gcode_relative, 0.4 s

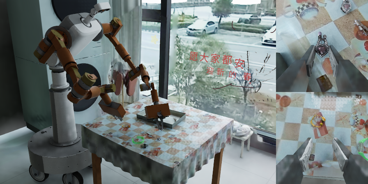R 317 -171 99, 16 51 -85, 96 -29 1, 30. L 564 -56 24, 33 -41 -85, -78 -63 0, 19. Camera 999 -1677 881, -32 88 -34, 94 34 0

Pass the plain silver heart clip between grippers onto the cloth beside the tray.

T1 G91 G1 X0.0 Y0.0 Z0.0 A0.0 B0.0 C0.0 S29.3
T2 G91 G1 X1.0 Y0.5 Z-6.9 A0.0 B0.0 C0.0 S17.7
